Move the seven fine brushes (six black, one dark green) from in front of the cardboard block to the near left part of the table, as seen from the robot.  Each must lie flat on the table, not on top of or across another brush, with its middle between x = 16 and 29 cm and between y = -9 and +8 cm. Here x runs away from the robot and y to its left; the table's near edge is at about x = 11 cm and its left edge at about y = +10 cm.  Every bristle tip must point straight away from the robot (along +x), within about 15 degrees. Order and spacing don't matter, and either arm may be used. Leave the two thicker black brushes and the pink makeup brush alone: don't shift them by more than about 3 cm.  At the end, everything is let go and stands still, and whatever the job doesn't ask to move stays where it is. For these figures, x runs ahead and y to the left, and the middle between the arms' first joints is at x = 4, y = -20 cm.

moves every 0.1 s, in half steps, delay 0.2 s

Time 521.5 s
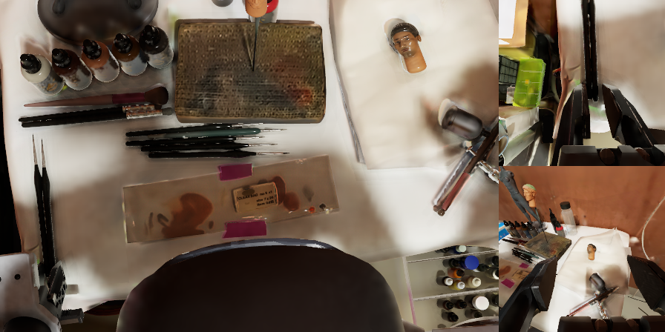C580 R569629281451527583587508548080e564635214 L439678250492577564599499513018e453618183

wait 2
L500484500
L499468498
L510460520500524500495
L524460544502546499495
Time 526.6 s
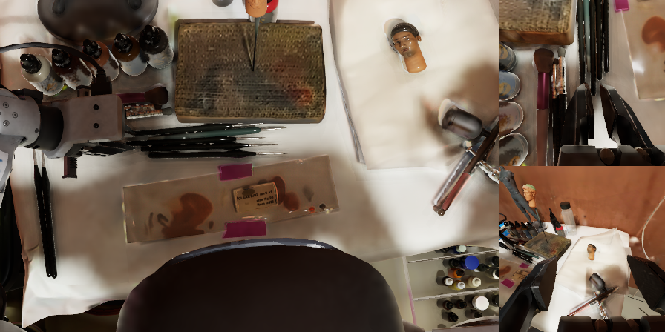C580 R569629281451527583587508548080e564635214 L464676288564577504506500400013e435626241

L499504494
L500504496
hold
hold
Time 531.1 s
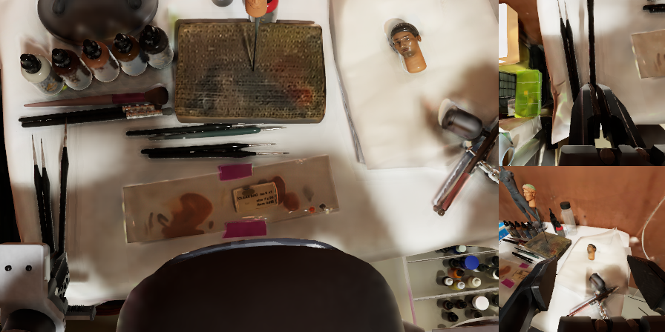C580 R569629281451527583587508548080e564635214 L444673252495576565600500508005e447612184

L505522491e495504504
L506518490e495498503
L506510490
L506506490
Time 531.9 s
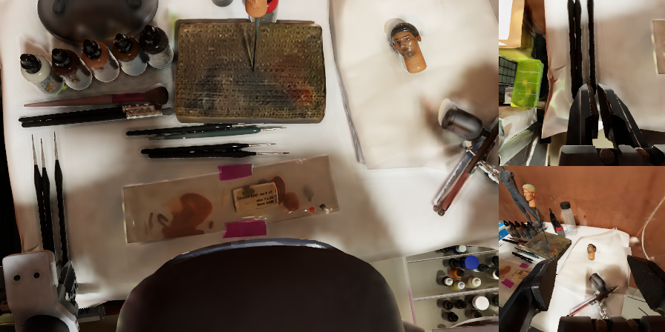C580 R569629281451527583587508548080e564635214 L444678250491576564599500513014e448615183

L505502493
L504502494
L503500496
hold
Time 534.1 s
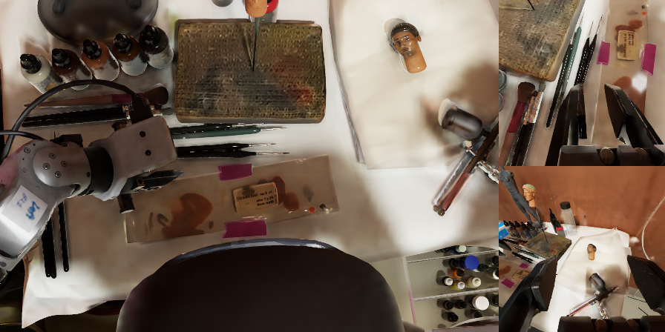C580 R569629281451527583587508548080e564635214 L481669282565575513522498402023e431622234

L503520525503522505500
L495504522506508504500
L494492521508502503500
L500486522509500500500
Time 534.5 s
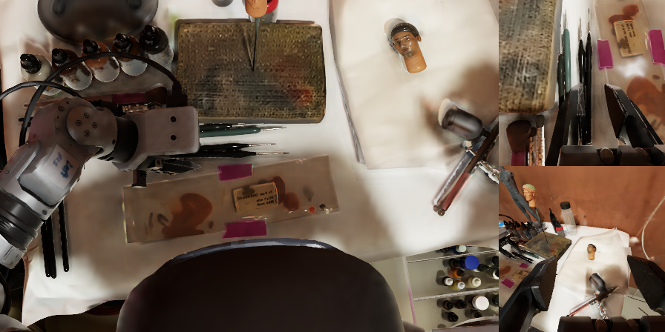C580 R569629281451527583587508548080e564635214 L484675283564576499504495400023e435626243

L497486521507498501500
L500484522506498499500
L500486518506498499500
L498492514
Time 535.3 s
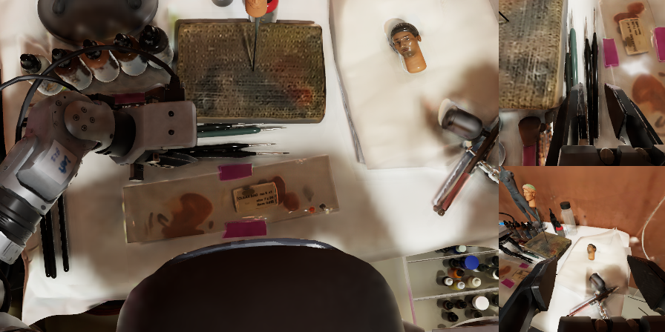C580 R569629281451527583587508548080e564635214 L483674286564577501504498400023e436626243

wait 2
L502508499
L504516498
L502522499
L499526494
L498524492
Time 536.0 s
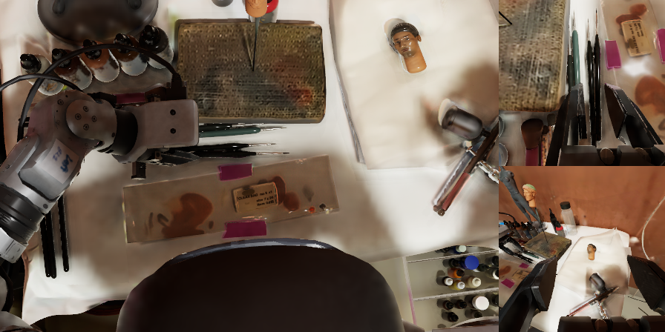C580 R569629281451527583587508548080e564635214 L484675287565576502504499400023e436627244

L498520492
L499514494
L499510494
L499508494
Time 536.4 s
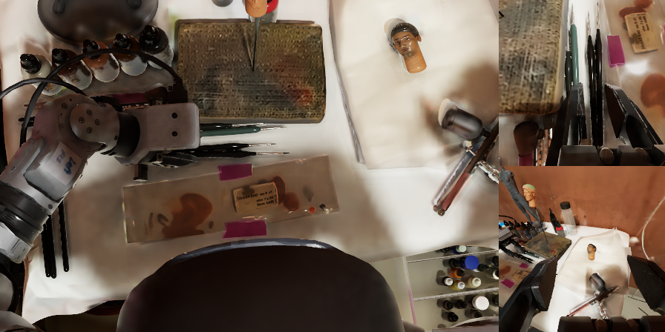C580 R569629281451527583587508548080e564635214 L484677286565576502504500400023e437627244

L501506493
L501506493
L499506494
L500504496
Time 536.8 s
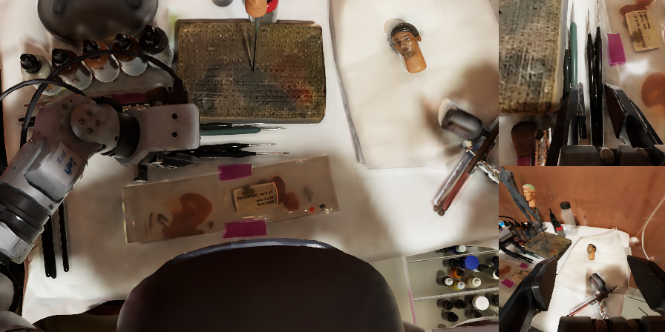C580 R569629281451527583587508548080e564635214 L484678286564576502504499400023e437628244

L500502496
hold
hold
hold
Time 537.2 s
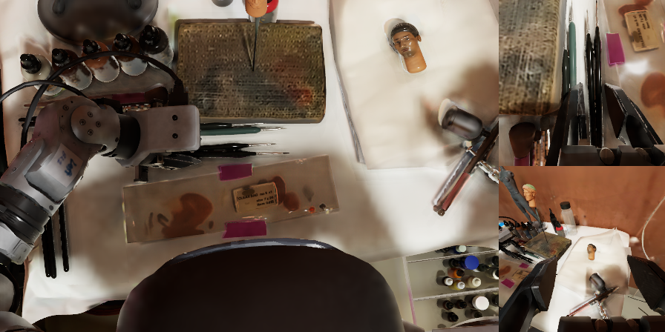C580 R569629281451527583587508548080e564635214 L484678286565576502504499400023e437628243

hold
L499502498498498501477
L499502498498498501477
L498502501500498500490
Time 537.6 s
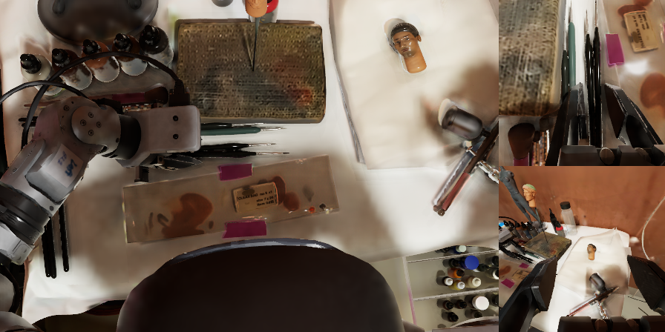C580 R569629281451527583587508548080e564635214 L484678285565576501503499400012e437628243

L498502501500498500490
L498502501500498500490
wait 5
L497488499
L498472501
L494450501
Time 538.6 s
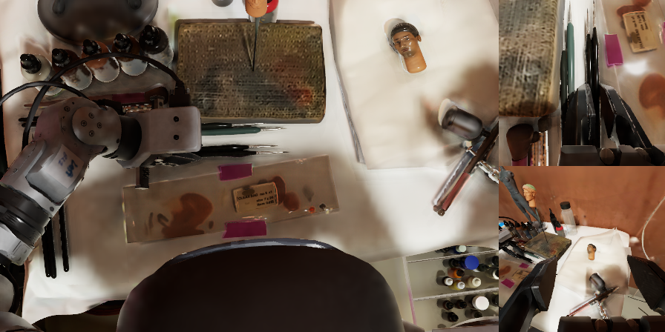C580 R569629281451527583587508548080e564635214 L484678285564577502504499400011e436627243

L498430505
L485436496503490496490
L472450484505482496490
L460466473505462496490
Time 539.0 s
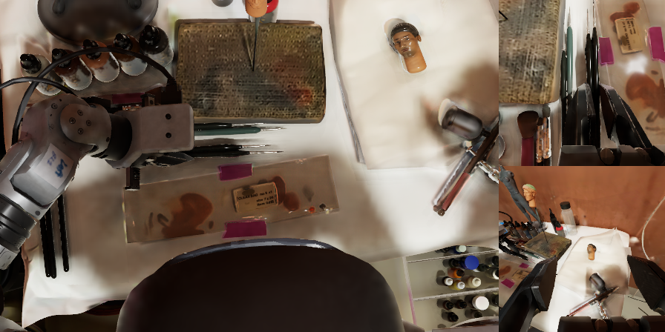C580 R569629281451527583587508548080e564635214 L481670284563578502506497400011e433623240

L457470470506448495490
L449474469506430495490
L447474473509418496490
L443480474510404497490e502468390
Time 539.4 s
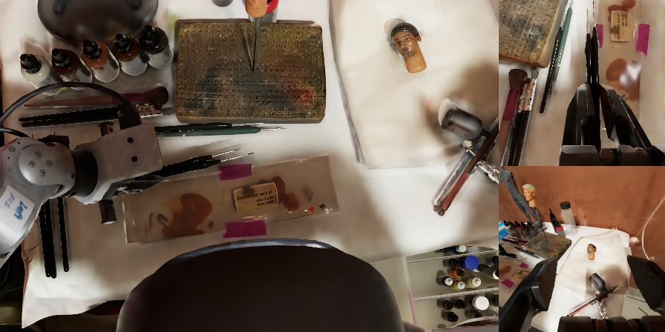C580 R569629281451527583587508548080e564635214 L471669275559579519536495407011e428617226

L439482481513396500490e520492386
L433486486514394502490
L426492485512394505490
L433504481509402505491
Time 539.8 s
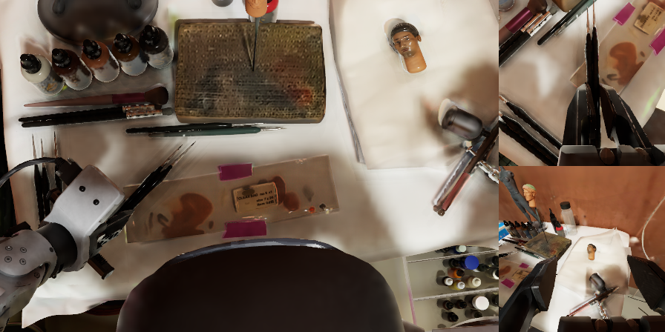C580 R569629281451527583587508548080e564635214 L461670266536579550584496446011e430614206

L443514474504410503491
L459524475501430502491
L471530476500446500491
L488532484498472501491
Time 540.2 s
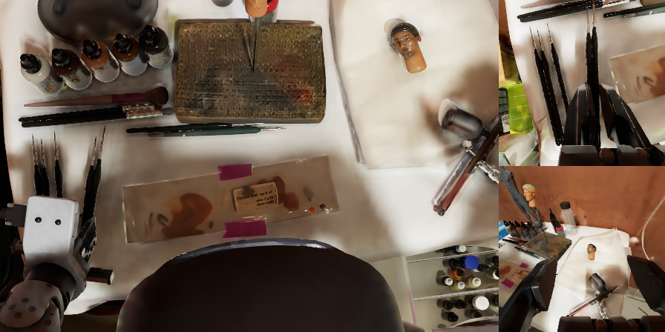C580 R569629281451527583587508548080e564635214 L450672263500577564600500500011e439619194

L494530492498488501491
L500522496
L503516496
L505508497
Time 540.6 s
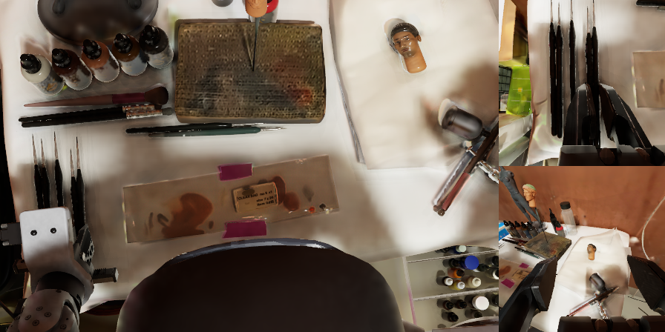C580 R569629281451527583587508548080e564635214 L448677261492577563599500513011e444623191

L504504498
L504502498502500499514
L503502496502500499510
L505502496500500500506
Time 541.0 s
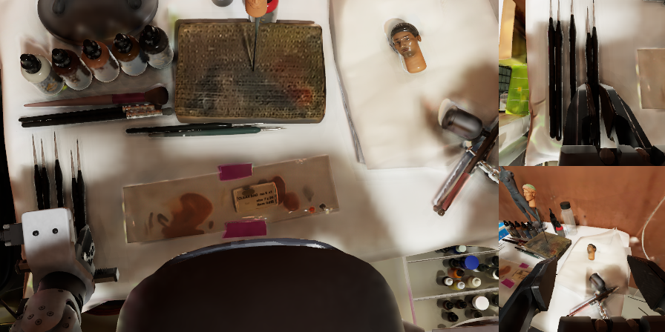C580 R569629281451527583587508548080e564635214 L448678261492577563599500513013e444623191

L505500496
L505500497
L504500498
hold
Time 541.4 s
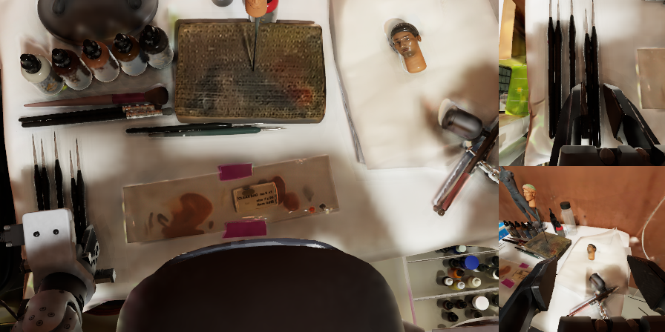C580 R569629281451527583587508548080e564635214 L448678261492577563599500513020e444623191

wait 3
L500484500
L500468500
L512460516501522497506
L526462534502544499506
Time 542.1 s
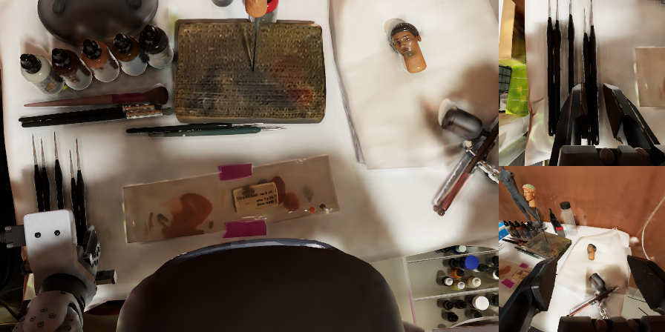C580 R569629281451527583587508548080e564635214 L449676260492577563599500512020e442622192

L539468548500566500500
L547474555499576498500
L550482558499584498500
L549492556497588499500
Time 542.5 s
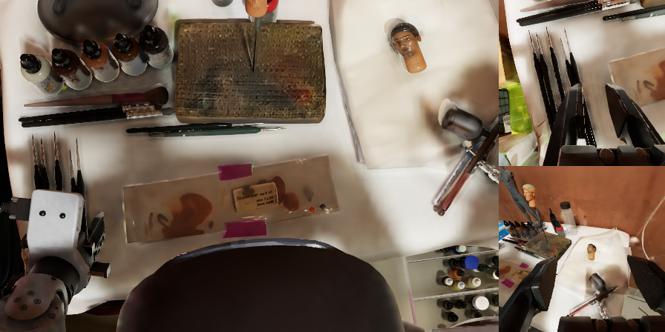C580 R569629281451527583587508548080e564635214 L455669268515577563597501476025e435618201

L548500557498590501500
L546504558498590501500
L542514551496588502500
L535520545495586504500
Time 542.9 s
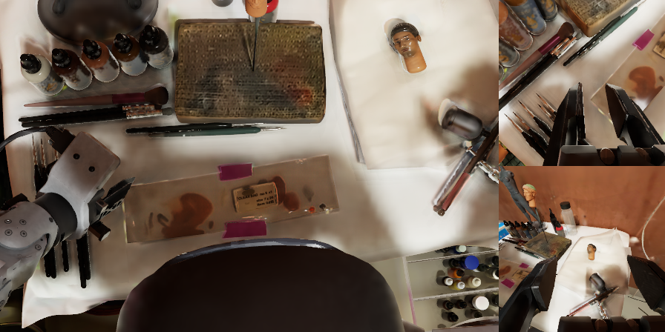C580 R569629281451527583587508548080e564635214 L466666280548575545569500427025e428618219

L528528540496576506500
L521530539497568508500
L511534532499552507500
L501532530501538506500
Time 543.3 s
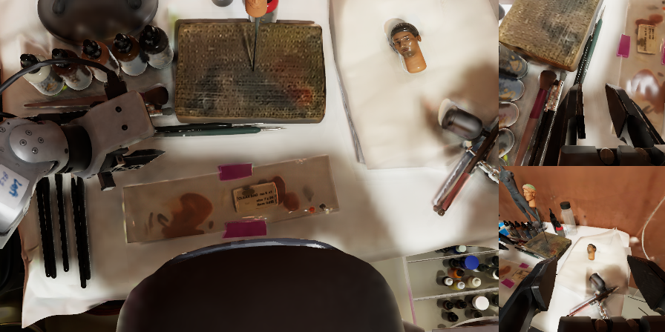C580 R569629281451527583587508548080e564635214 L475670288564575515526498403025e431622236

L493518521503520505500
L489502519504508505500
L490490516505500502500
L494484521507498501500
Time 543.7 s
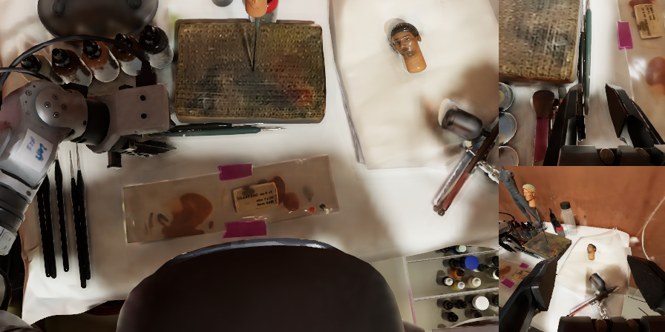C580 R569629281451527583587508548080e564635214 L476676289564576502508496400025e436626244

L494484521507498501500
L494484521507498501500
L494488516
L495492512
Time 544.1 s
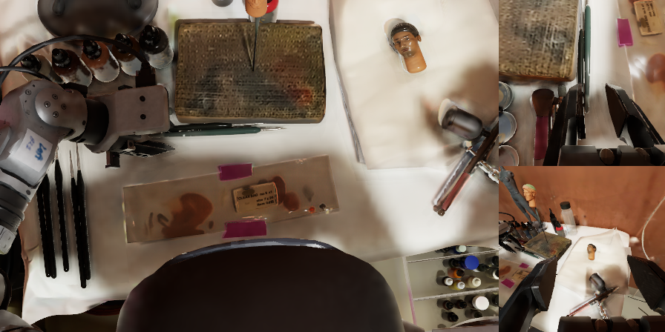C580 R569629281451527583587508548080e564635214 L476675290564577503508497400025e436625244

L497494508
L498496505
hold
hold
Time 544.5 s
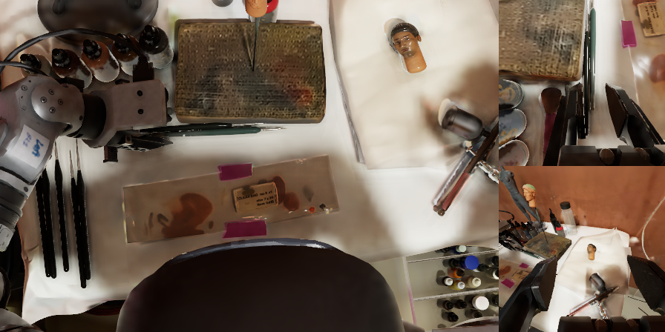C580 R569629281451527583587508548080e564635214 L475674292564577505509499400025e436625245

hold
L499500503500504500500
L498500505500508500500
L500510504500508500500
L502520499
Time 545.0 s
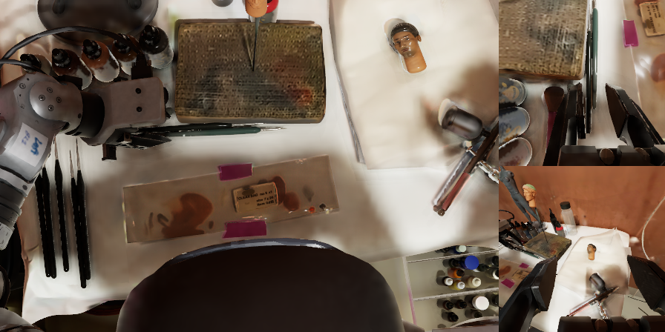C580 R569629281451527583587508548080e564635214 L474673293564577505508499400025e436625245

L503524496
L503522496
L502518495
L502516495
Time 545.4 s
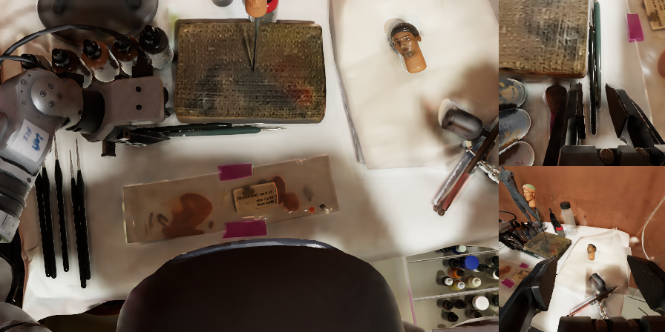C580 R569629281451527583587508548080e564635214 L474676293564577503506499400025e437626247

L504512494
L505510493
L505506491
L505506491
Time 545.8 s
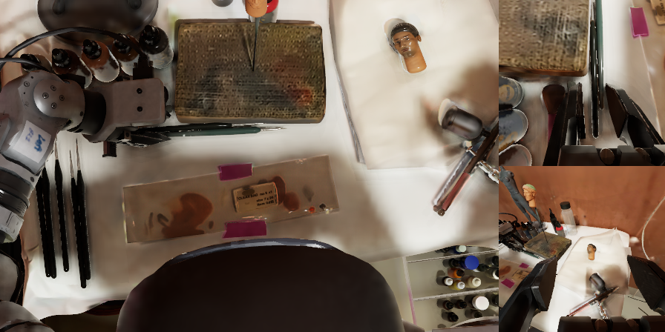C580 R569629281451527583587508548080e564635214 L474678293564577504506500400025e438627247

L505506493
L504504494
L504504494
L502504495
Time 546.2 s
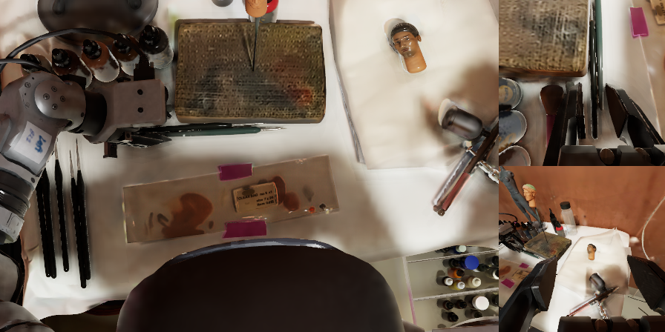C580 R569629281451527583587508548080e564635214 L475678293564577503505500400025e438627247

L502504495
L500504496
L500504496497500499475
L500502496497500499475
L498502501500496500489
L498502501500496500491
L498502501500496500491
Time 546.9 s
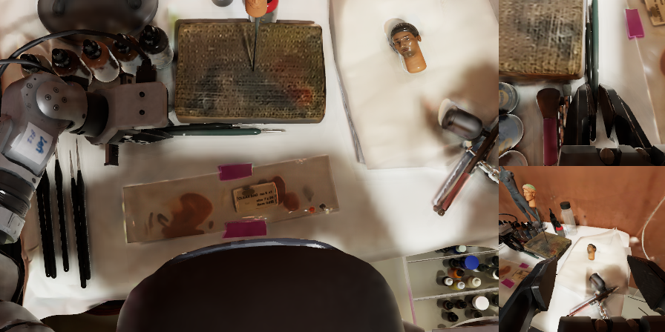C580 R569629281451527583587508548080e564635214 L475678292565576502504499400010e438627247

L497502499498498501491
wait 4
L497488499
L498472501
L494450501
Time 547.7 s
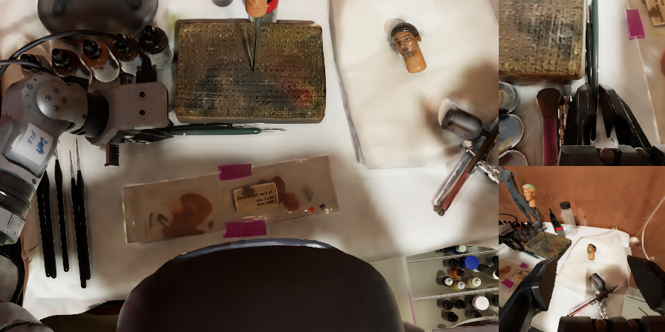C580 R569629281451527583587508548080e564635214 L475678292564577502505499400010e437626246

L495432503
L490436489505490496491
L489448472505480496491
L484462454505462496491
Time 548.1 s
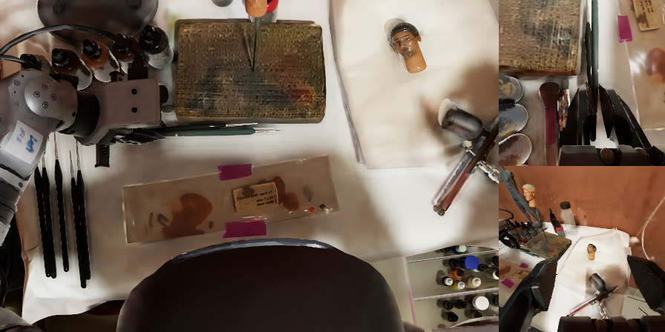C580 R569629281451527583587508548080e564635214 L472671290563578502507497400010e433623242

L484466450506450495491
L482470444507430497491
L480472445509420496491
L478476446510408497491e500462382
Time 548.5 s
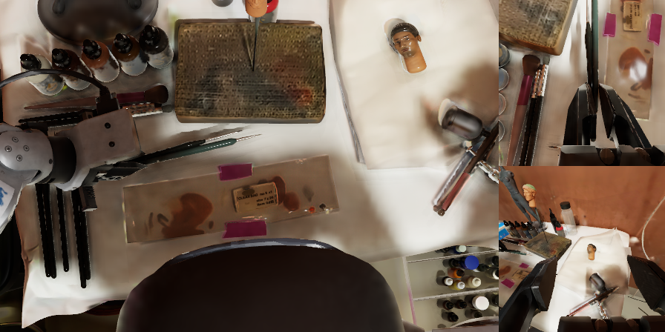C580 R569629281451527583587508548080e564635214 L467669277558579520538495408010e428616227

L476478456513400500491e521488379
L466482463515394504491
L459490462512396507491
L465502459509404505491
